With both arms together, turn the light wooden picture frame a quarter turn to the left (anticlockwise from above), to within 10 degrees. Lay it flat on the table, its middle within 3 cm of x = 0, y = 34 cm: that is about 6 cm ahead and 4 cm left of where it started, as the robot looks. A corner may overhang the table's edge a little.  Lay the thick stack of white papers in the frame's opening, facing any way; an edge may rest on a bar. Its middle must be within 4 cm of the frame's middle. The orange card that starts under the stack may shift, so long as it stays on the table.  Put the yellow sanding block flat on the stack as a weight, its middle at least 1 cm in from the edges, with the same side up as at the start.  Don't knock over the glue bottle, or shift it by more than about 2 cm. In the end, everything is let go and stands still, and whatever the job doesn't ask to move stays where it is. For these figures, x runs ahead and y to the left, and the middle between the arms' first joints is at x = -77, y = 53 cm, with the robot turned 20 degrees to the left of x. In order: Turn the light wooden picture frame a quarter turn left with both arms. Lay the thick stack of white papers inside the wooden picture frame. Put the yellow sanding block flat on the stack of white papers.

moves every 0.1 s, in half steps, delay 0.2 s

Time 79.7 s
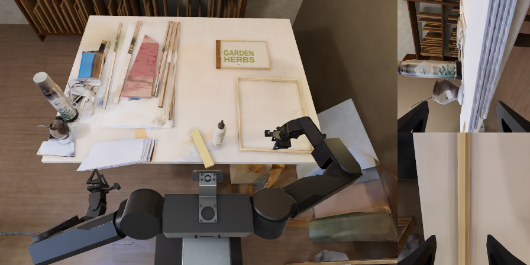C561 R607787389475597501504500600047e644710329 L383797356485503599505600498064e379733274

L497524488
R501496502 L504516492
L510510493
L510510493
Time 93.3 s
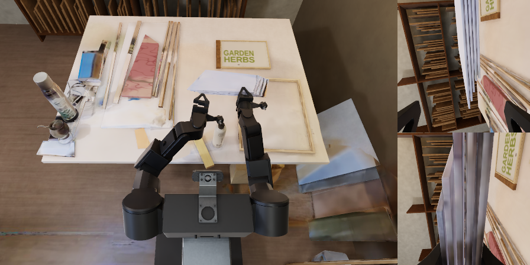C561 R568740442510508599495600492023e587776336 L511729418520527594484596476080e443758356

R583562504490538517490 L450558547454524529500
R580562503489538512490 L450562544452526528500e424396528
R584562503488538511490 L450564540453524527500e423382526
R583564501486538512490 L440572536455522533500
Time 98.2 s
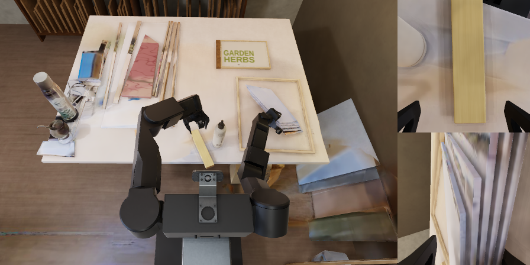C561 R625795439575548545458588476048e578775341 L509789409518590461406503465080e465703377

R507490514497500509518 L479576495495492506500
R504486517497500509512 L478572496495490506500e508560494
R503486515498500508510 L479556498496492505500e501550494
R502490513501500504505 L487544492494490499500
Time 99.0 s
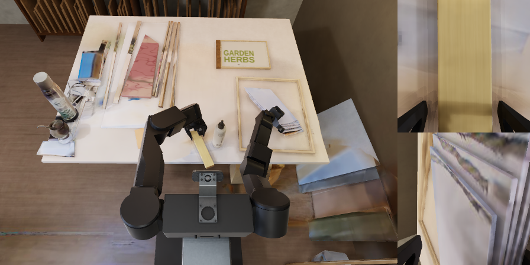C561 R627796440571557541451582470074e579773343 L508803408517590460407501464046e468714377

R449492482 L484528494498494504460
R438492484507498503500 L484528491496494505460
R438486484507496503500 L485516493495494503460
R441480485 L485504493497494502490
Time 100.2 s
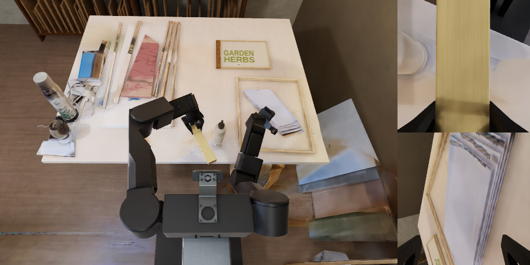C561 R607780429567553552463585461074e571780334 L506778403527587459410507456046e450700376

R482444471508450465500 L467398469493476483490
R470446474509446467500 L473406482496474491490
R474450469506446467500 L486412497498470497490e456482479
R473454468505446468500 L496422508497466499490e478444481
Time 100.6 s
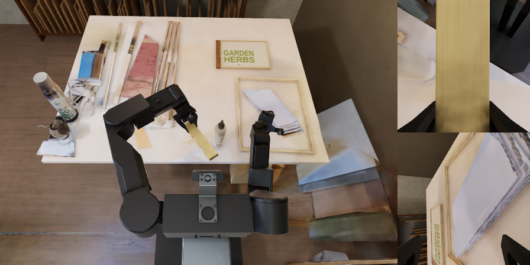C561 R605771423553537577501590456074e594781320 L501753395542583463420515442046e431693371

R468452471505446468500 L484440547504458517490
R465456471505446468500 L483444567506450523490
R462460470505446468500e599436454 L489456576509448535490
R463464467505446468500e590430455 L507462573509450538490
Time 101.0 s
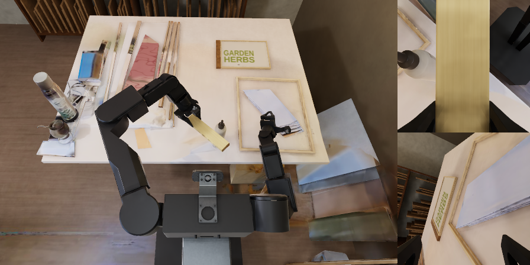C561 R602763418529526592537586464074e617772310 L505737396548584473435514425046e433677367

R457464469507446468500 L518468572507454539490
R456464472507446468500 L513468576508454536490
R456464475510448469500 L503468578512460531490e595468490
R451466478510450469500 L500468570513466525490e548500503
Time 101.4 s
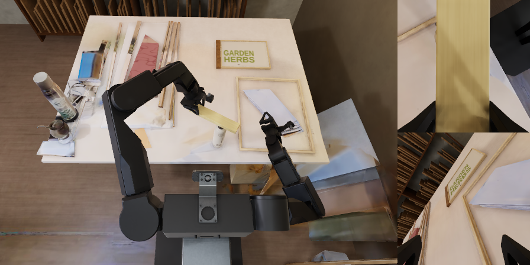C561 R596755414497519598564576487074e635757303 L511728406533594488458503409046e452654362

R448472480511450470500 L505476550505474507490
R445466484515450473500 L494492538502484503490
R448460492517450471500e517464510 L498504521499490503490
R453460498518452470500e510472518 L496506515499494498490e477524516
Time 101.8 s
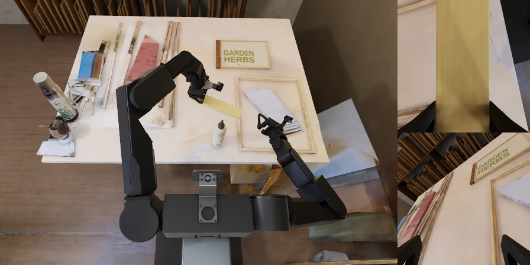C561 R585747409465513593578560521074e644743302 L513722414521598499471505404046e463651361

R453460498519454475500 L492506513498494497490e465528519
R454462497518454473500 L498510508495496489490
R456462499518454473505 L480510514497492495490
R454460500521454474505 L479508515497492495490
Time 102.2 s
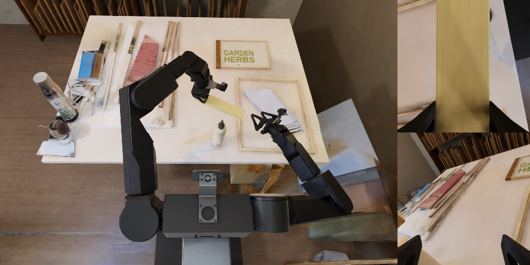C561 R576740408440511579575541551074e646737305 L515722414518598500471505405046e464652362

R454460500521454474500 L482508512498494497490e459532518
R452462501519454475500 L482508512498494497490e453538520
R446462503517454476500 L487514506492494488490
R446464503517454476500 L483516507495496496490
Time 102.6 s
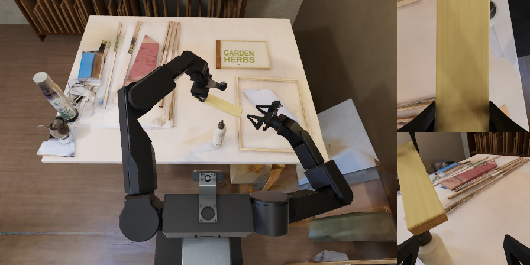C561 R568731406419517557559517579078e645732313 L515720415518598502472507404046e461654363

R453466503516460481500 L480514509496496498490
R460472506511468485500 L482512510495494496490e467534515
R470484502506478491500 L482512510495494496490e464538518
R474488501504484495500 L486518507493494493490
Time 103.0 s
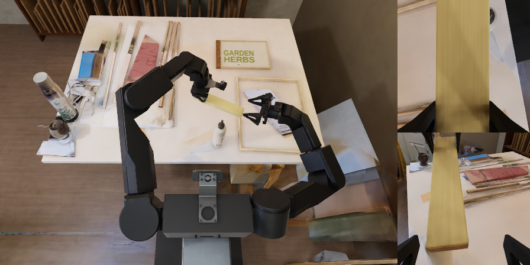C561 R559724405410528532533497594078e641729327 L514720416517599502472507404046e458657365

R481498496501490497500 L481516508495494496490
R482500498e489510512 L481512508496494498490
R484502494e491512508 L481512508496496498490
R481500494501494502500 L480512509496496498490
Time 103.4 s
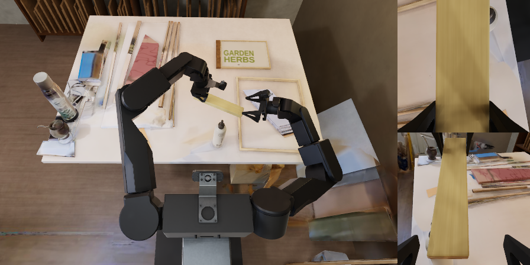C561 R558723406409531528528495596078e639728331 L515721415519598501472507404046e455659366

R485504493 L482512510495494496490
R485504493 L481512511496494498490
R485504493 L481512511496494498490
R485504493 L481512511496494498490
R485504493 L481512511496494498490
R487504495 L481512511496494498490
R491504497 L481512511496494498490
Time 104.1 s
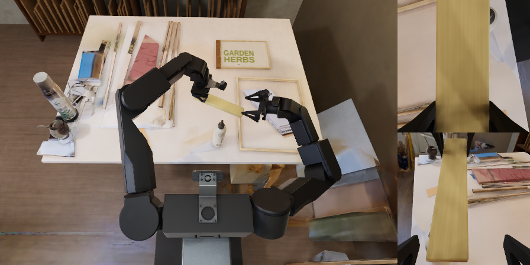C561 R557722406409530528527494596078e639728332 L515721415519598501472506404046e455659366

R496502498 L481512511496494498490
R496502498 L481512511496494498490
R496502498 L484510509496494498490
R496502498 L488506508
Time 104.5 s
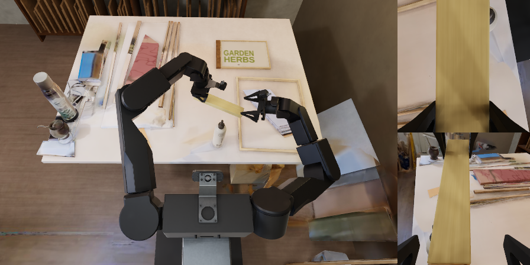C561 R557722405408530527526494596078e638729332 L514721415520598501472506404046e455659366

R496502498 L495502506
R496502498 L496500505
L496500505
L496500505
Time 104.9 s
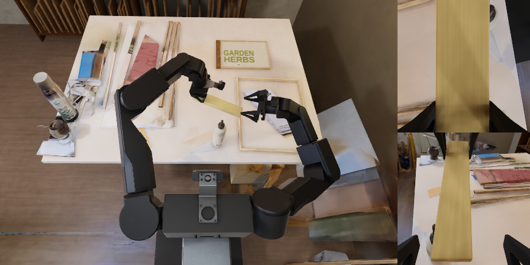C561 R556722405408530527526494596078e638729332 L513722416520598500474505404046e454660366

L496500505
L496500505
L496500505
L495502503
L497502502
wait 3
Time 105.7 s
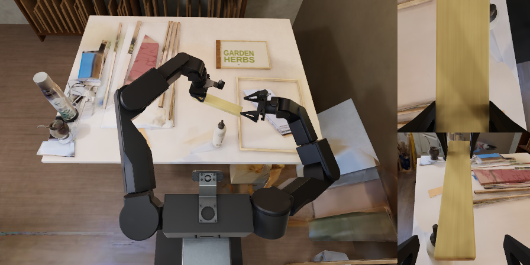C561 R556722405408530527526494596078e637729333 L513722416520598500474505404046e454660366

R493502500
R484506501
R462516504499500498500
R446522506
R436522498499498496500 Le489512505
R438522499498498494500 Le487514506
R457514498 L506500498
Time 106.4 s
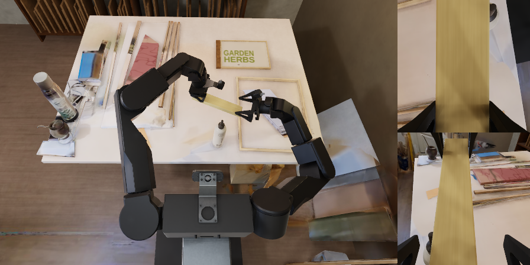C561 R548726408409531528528496596078e634732336 L512723416518598500474505404046e454661367

R472510498 L504496499
R489504498502500496460 L504492499
R496504498501500497460 L504492499
R497502499501498497460 L506494498
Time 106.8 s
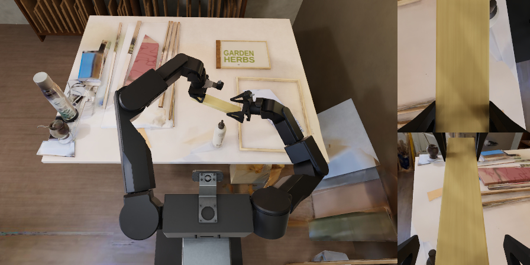C561 R542728408409532527527496596072e631734339 L512724416520598499474504403046e453663367

R497502499502498499460 L504494499
R498502501502500499460 L504494499
R494500499502500499460 L504494499
R497502499 L504492499502502499538
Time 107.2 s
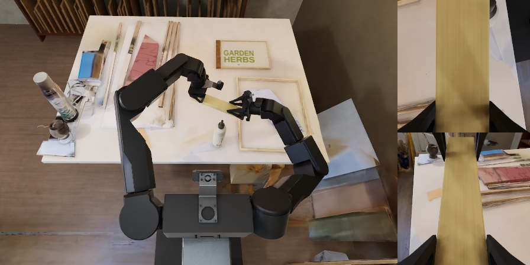C561 R542728408409532527527497596045e631734339 L512724416520598499474504403046e453663367

L504492499502502499538
L503494501502500499534
L500496500502500499514
L494484499
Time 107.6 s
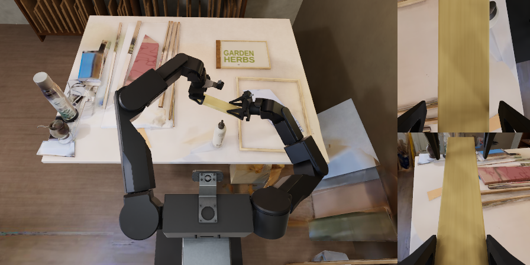C561 R542728407409532527527497596045e631735339 L512723416520598499474505404074e452662367

L488472501
L470444506
R497496499 L450414515
R511506505501502497490 L439406525507496503500
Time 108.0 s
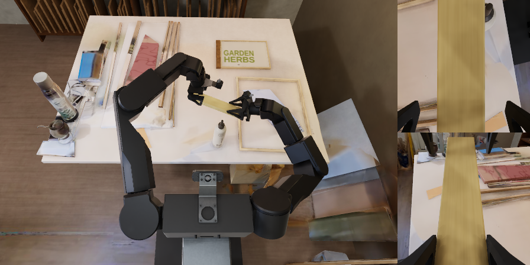C561 R542729408410533527527496596045e631735339 L511720415522597496473502404081e452661366

R526516509499506498490 L440418526507496503500
R565538528495520496490 L458450519505496504500
R600562543493530493490 L471468515505496504500
R639578557492540491490 L488480503
